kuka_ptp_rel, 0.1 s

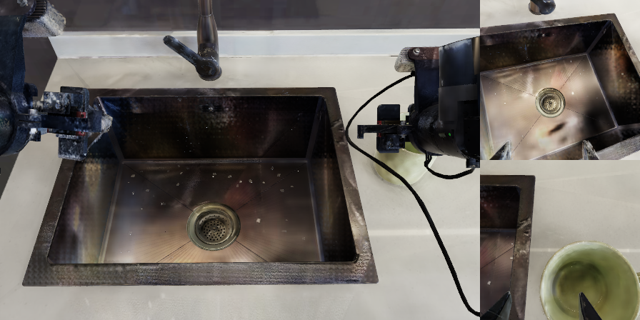R joints 5 89 73 -29 5 3, 440 -278 335, 69 -1 -72, -1 -100 0, 46. L joints -28 83 92 -52 2 -13, 356 121 453, 62 -36 -69, -31 -93 21, 47. Camera 74 -37 756, 60 -2 -80, -3 -100 0

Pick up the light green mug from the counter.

R: PTP_REL {A1 -0.04, A2 -0.01, A3 -0.03, A4 0.02, A5 -0.05, A6 -0.03}
R: GRIP(45.7)
L: PTP_REL {A1 -0.07, A2 1.17, A3 1.88, A4 -1.30, A5 0.33, A6 -0.08}
L: GRIP(45.5)
